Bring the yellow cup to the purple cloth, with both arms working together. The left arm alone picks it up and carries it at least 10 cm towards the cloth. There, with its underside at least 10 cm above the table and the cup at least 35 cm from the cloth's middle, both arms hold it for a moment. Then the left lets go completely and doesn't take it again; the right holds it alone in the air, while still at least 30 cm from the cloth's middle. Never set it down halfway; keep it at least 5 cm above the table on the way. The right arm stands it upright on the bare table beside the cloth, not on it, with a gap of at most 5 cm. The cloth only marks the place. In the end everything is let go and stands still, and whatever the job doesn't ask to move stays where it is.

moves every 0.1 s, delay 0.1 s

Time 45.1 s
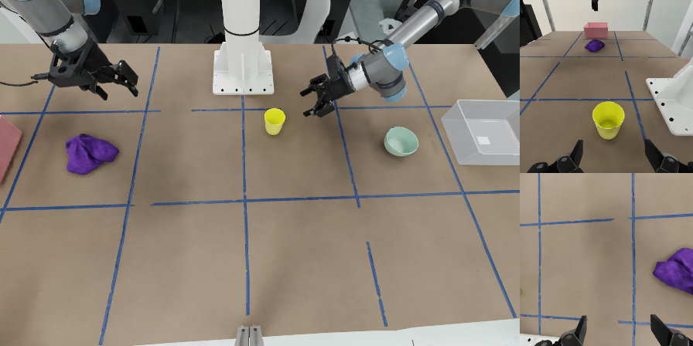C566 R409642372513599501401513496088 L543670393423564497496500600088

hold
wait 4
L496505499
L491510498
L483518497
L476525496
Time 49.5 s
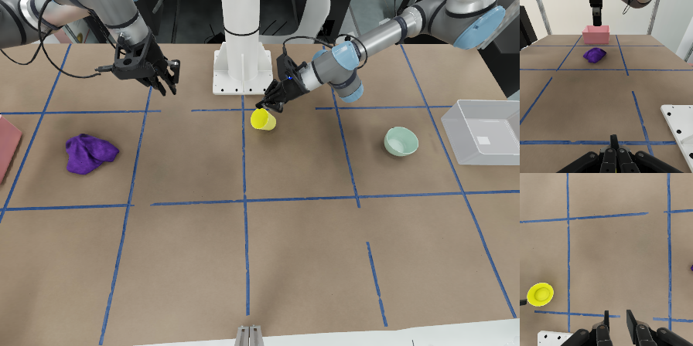C566 R441641377513599501401513496029 L506666388423564497496500600000

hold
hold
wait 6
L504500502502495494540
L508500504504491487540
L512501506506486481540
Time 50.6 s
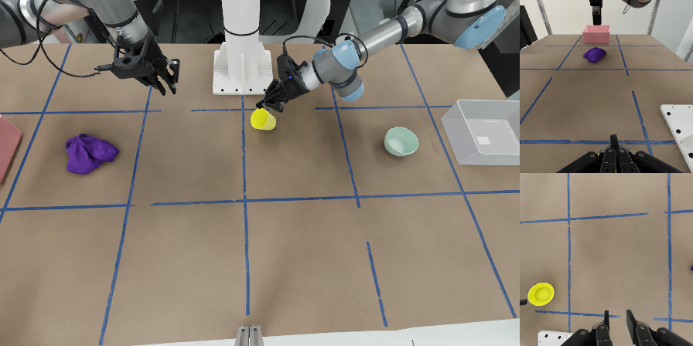C566 R441640377513599501401513496029 L506666388424565496495500600000

L514501507507483476540
L515501508508482473540
L515501508508481472540
L515502508509481472540
L515501508509480472540
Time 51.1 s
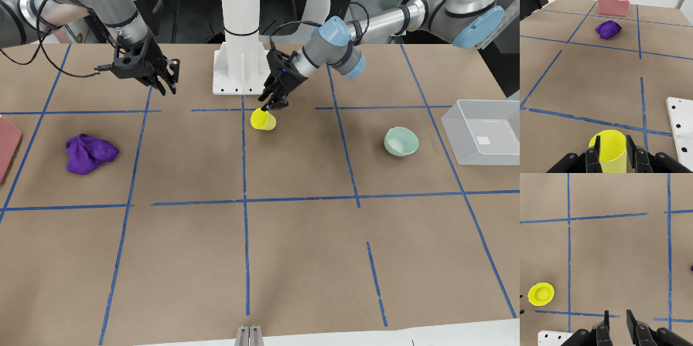C566 R441640377513599501401513496029 L509667390444582490478496597043

L515502508509480471540
L515502508509480471529
L515502508508482473515
L515503509507483476508
L512502507505488483505
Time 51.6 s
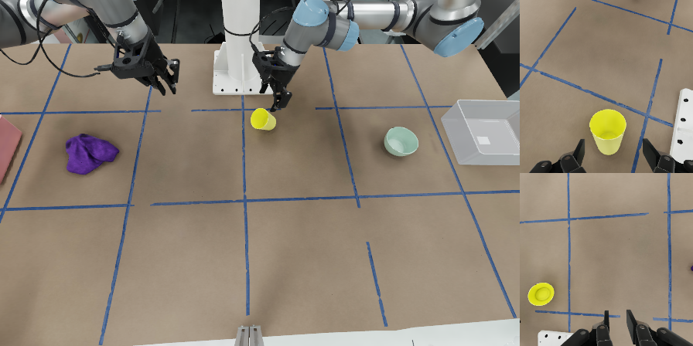C566 R441640377513599501401513496029 L514668392472596490457497590085

L508501505503492489500
L504500503502495494500
L502500501501498497500
hold
hold
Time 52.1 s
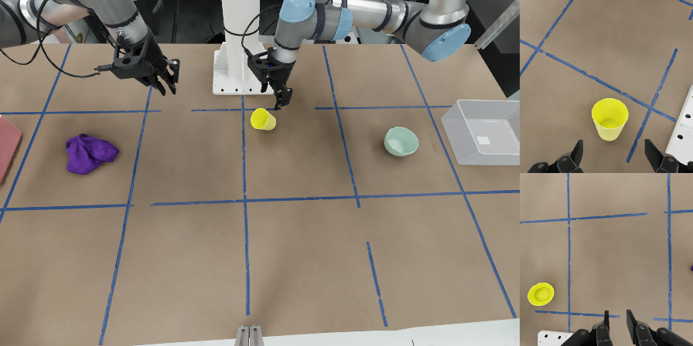C566 R441640377513599501401513496029 L516668394485598491450500586087

hold
hold
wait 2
L498506498
L495513496
L493525494
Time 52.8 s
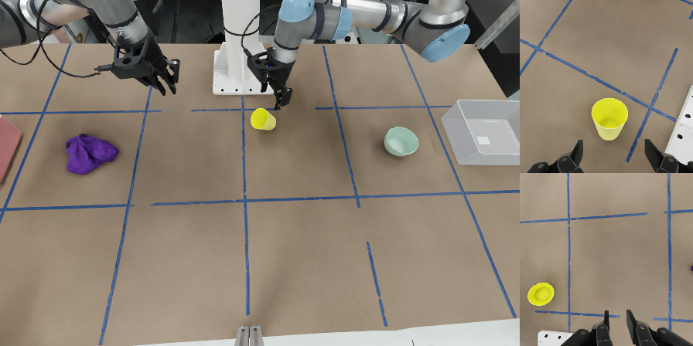C566 R441640377513599501401513496029 L516668394485599492450500586087

L491535492499500500500
L490545492
L489552493
L490551494
L492548495
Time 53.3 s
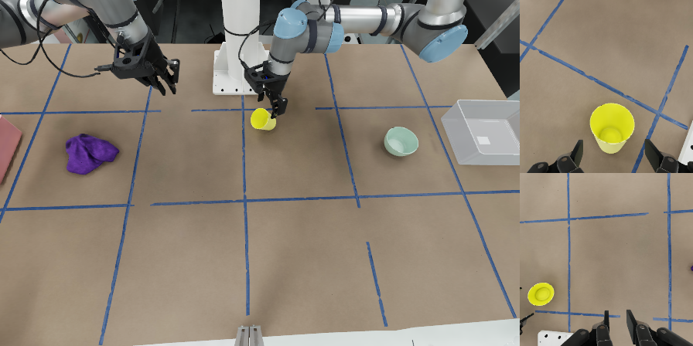C566 R441640377513599501401513496029 L513679391485598491449500586087

L493540497
L495532498
L496523499500500501460
L498515499500500501460
L498509500500500501460
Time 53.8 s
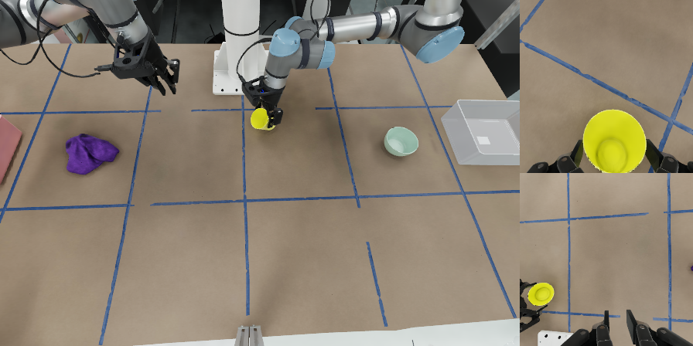C566 R441640377513599501401513496029 L511690390485598491449500586087

L499505500
L500504500500500500460
L501503501500500499460
L501503501500500499460
L501503501500500499460
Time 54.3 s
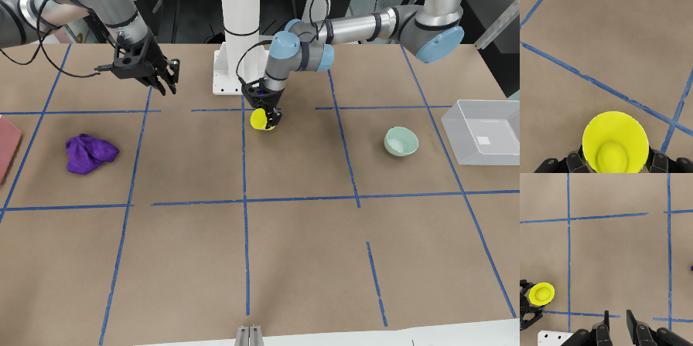C566 R441640377513599501401513496029 L511691390484598491449500586074

L502503501
L502502501
L502502501
L502502501
L502502501
L502502501
L502502501
R502500500 L502496501
R504500501 L502489501
R506501501 L500477501499502502490
R508501502 L498466500499503504490
R510502502 L493454498497507509490
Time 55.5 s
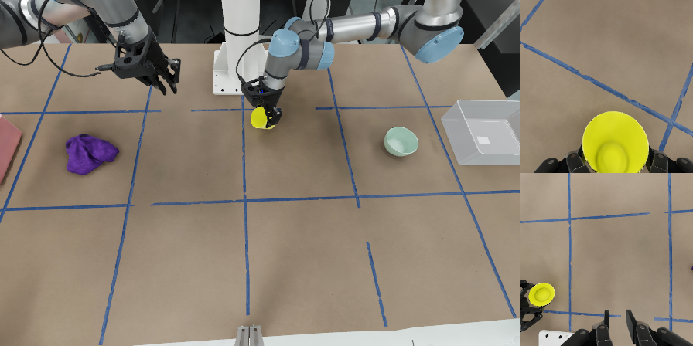C566 R442640378514599501401514496029 L511689390484598491450500586074

R512502502 L489445497496510514490
R514502502 L480441495494513520490
R515502502 L472439493493516524490
R516502503 L462444491492517527490
R517502503 L456450489492518528490
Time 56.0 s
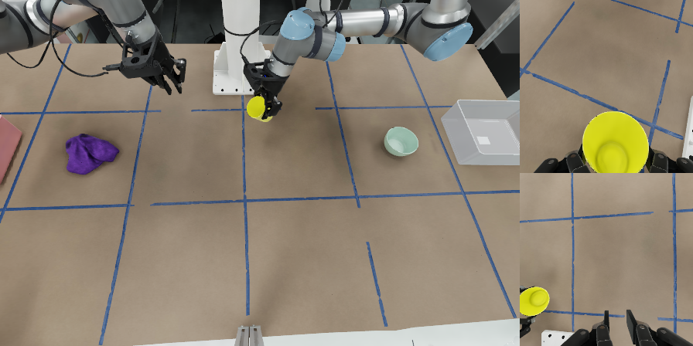C566 R445640378514599501401514496029 L506674389468594489460497591074

R517503503 L449459488491519529490
R517503503 L445467487491519529490
R516504503 L439474486491519529490
R515504503 L434479485491519529490
R513504503 L434485485492517526490
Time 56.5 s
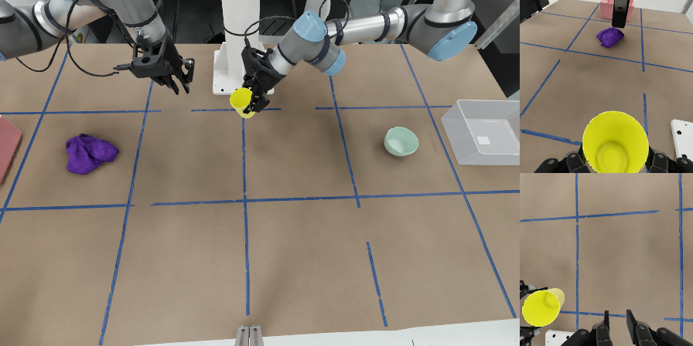C566 R451641379513599501401514496029 L490662386439579491479495598074

R512504502 L436489485493515523490
R510504502 L444493486495511516490
R509503502 L451495487497507510490
R507503501 L462497490498504505490
R506503501 L470499492499502502490
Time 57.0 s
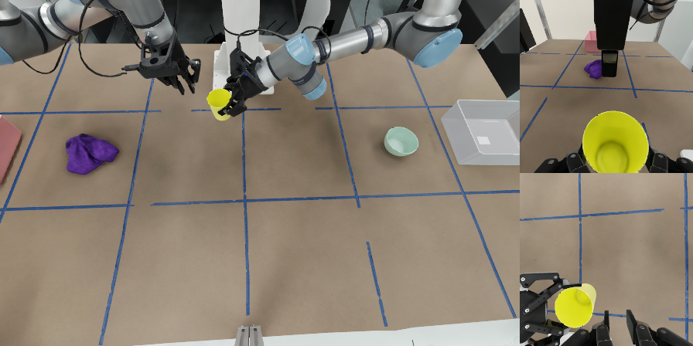C566 R454642380513599501401514496029 L472659382423564496494498600074

R504502500 L480499494
R502502500 L488500496
L493500498
L497500499
hold
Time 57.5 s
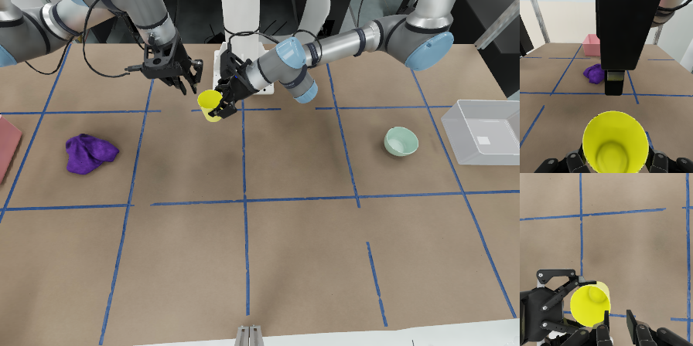C566 R455642380513599501401513496029 L466658381422563497495499600074

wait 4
R503506501
R506511501
R509521502
R511530502
R510533502
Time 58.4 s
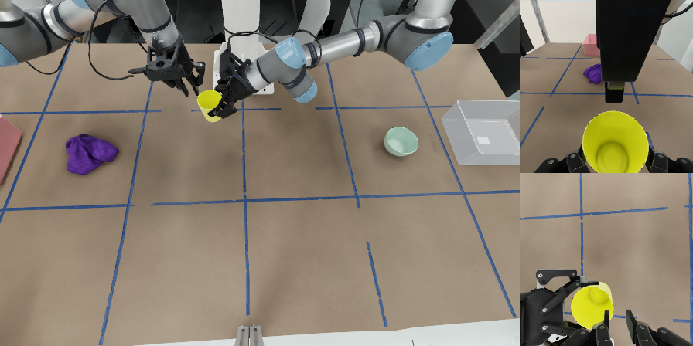C566 R457645380513599501401513496029 L465658381422563497495499600074

R508534502
R506530501
R504525501
R502518500500500501472
R501511500500500501472
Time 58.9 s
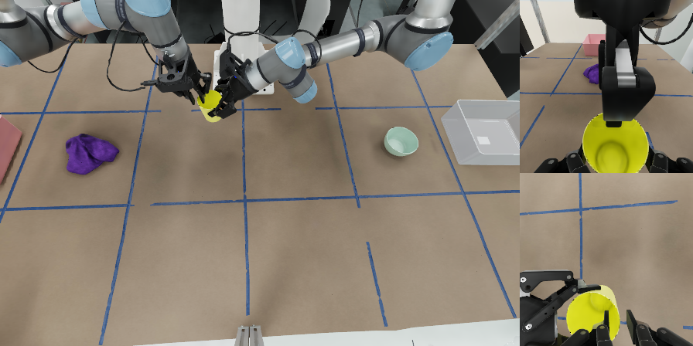C566 R459654381513599501401513496029 L465658381422563497495499600074

R500506500500500501472
R500503500
R500501500500500500485
hold
hold
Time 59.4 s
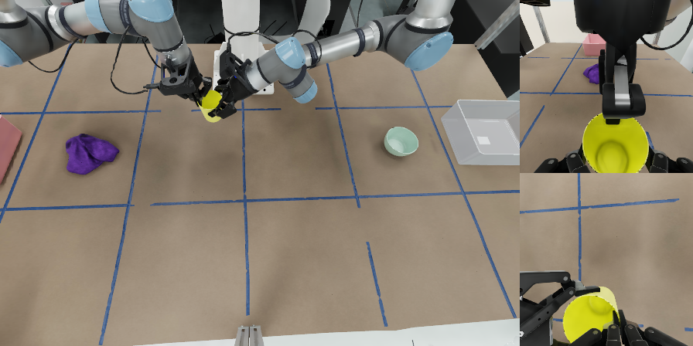C566 R459656381513599501401513496005 L466658381422563497495499600074

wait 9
L500500500500500501514
L500500500500500501514
L500499500500500501514
L500499500500500500514
L504496500500500500514
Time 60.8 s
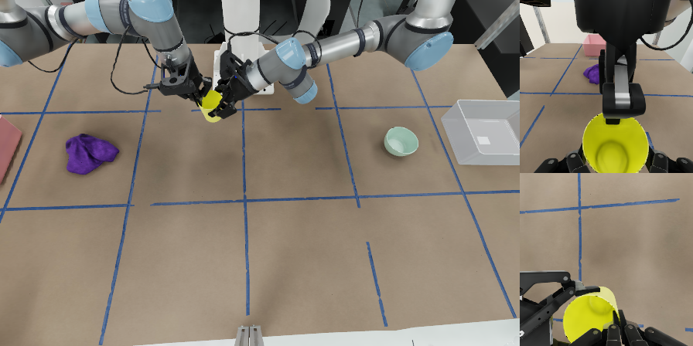C566 R459656381513599501401513496005 L466658381422562497495499600081

L508496500
R492500499 L516490500
R484500497 L524486499
R472500495 L534480499
R462498492 L542475500
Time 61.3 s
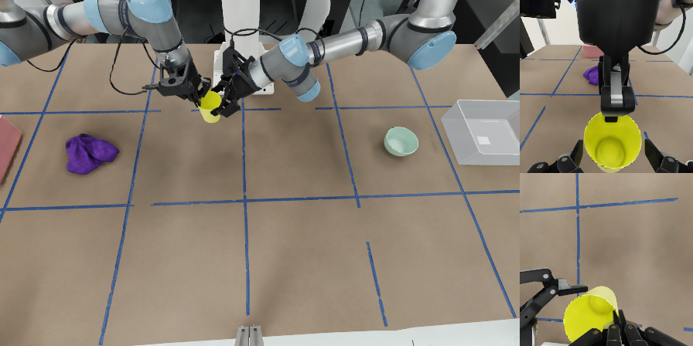C566 R458657381513599501401513496005 L467656381422562497496499600087

R447499489 L548472500
R436499487 L552470500
R422500484 L549473500
R412501482 L545476500
R403504481 L537482500
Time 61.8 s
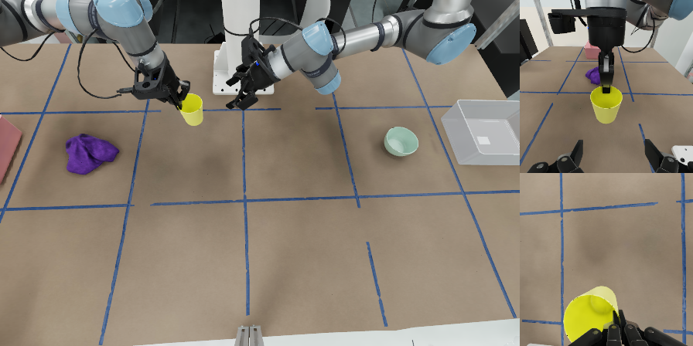C566 R441657377512599501401513496004 L481647381422562497496499600087

R397507480 L530487500
R394514479 L521492499
R393519479 L513496499
R398531480 L508498499
R404540482 L505500499
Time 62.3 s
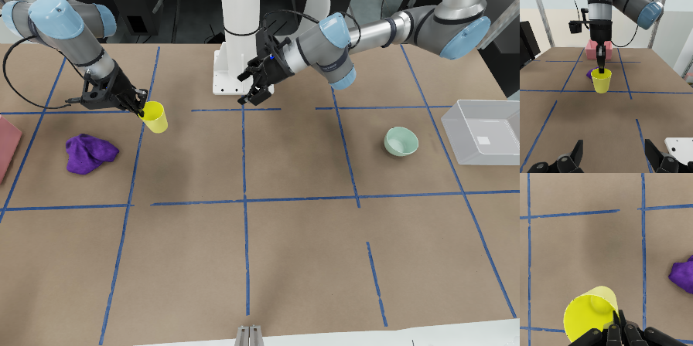C566 R411660371513599501401513496004 L489643382422562497496499600087

R421550486 L503501498
R436556488 L503501498
R454556492 L502501498
R468555494 L502501499
R480546497
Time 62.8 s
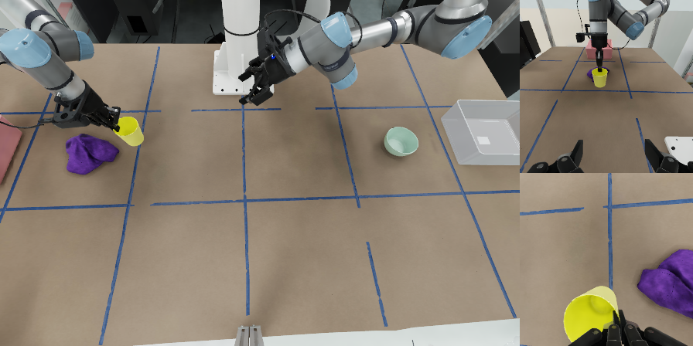C566 R388675367513599501401513496004 L490643381422563497495499600087

R488539498
R494530499
R497524500
R499516500
R501510500
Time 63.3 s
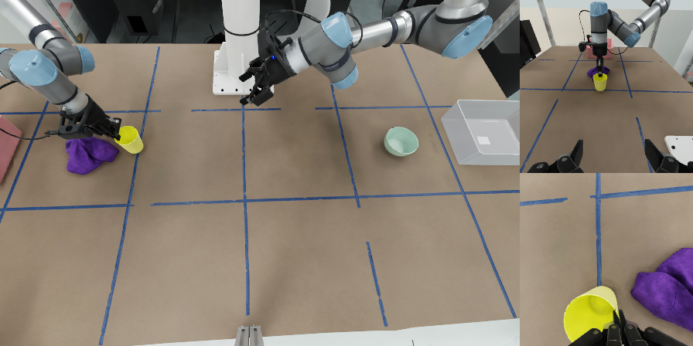C566 R384686366513599501401513496004 L490643381422563497495499600087

R501505499
R501503499
R501502499
hold
hold
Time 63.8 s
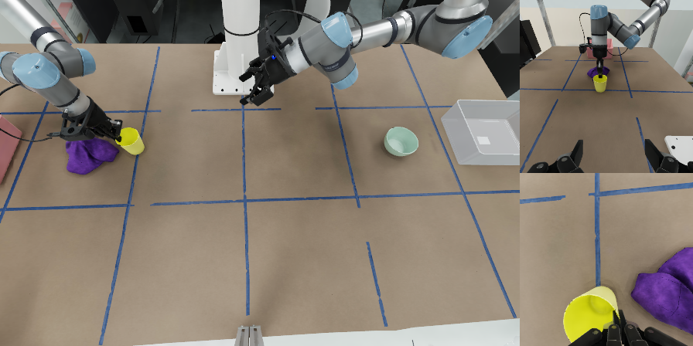C566 R384688366513599501401513496004 L490643381422563497495499600087

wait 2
R501500500500500500525
R501500500500500500525
R501500500500500500525
R501500500500500500525
R500495500500500500513
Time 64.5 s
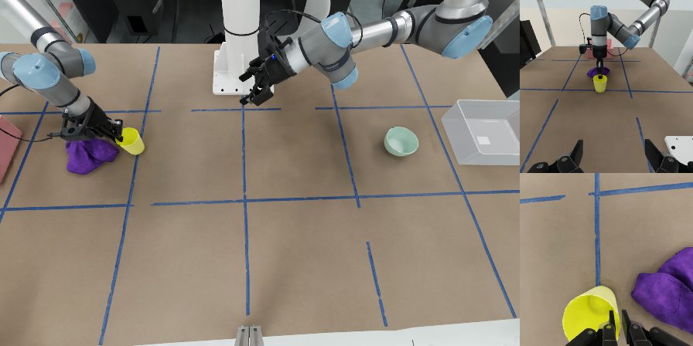C566 R384688366513599501401513496022 L490643381422563497495499600087

R500491500
R499481499
R497473499
R495462499500500500540
R494454500500500500540
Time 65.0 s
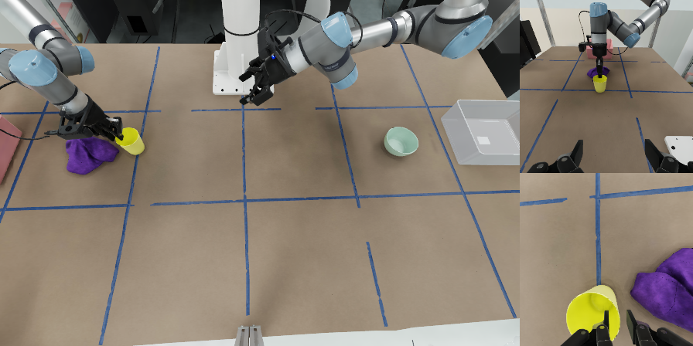C566 R384685366513599501401513496029 L490643381422563497495499600087

R493448500500500500540
R493444500500500500540
R493448500500500500540
R494452500500500500533
R495461500500500500520
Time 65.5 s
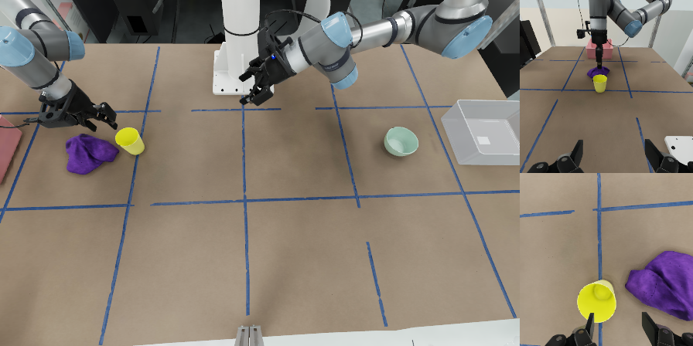C566 R382670366513599501401513496068 L490643381422563497495499600087

R496469500500500500520
R497479500500500499510
R498487500
R499492500
R499496500
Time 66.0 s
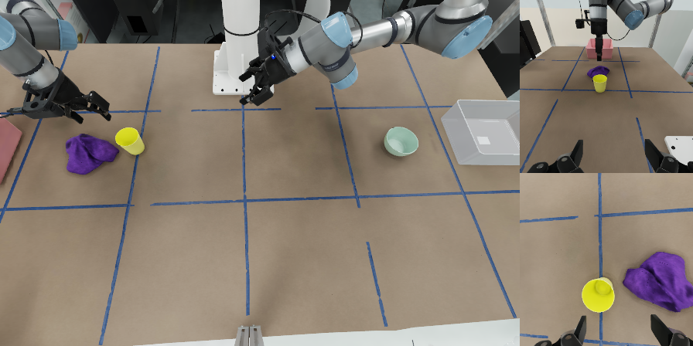C566 R381662366513599501401513496088 L490643381422563497495499600087

R500497500
hold
hold
hold
hold
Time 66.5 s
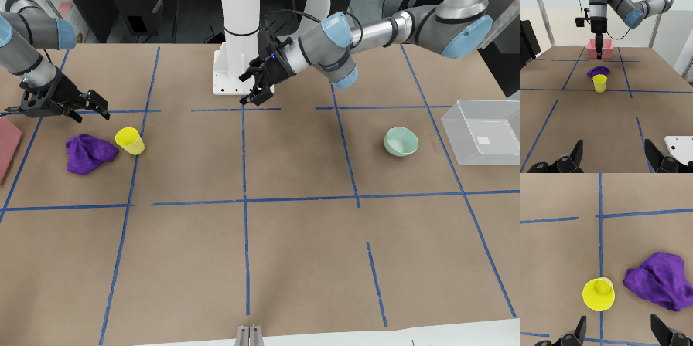C566 R381661366513599501401513496088 L490643381422563497495499600087

hold
hold
hold
hold
hold
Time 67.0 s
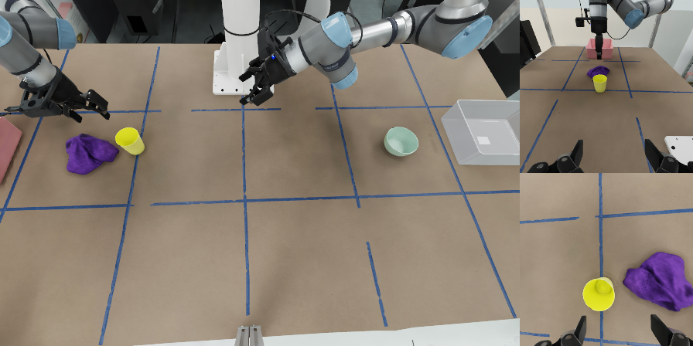C566 R381661366513599501401513496088 L490643381422563497495499600087

hold
hold
hold
hold
hold
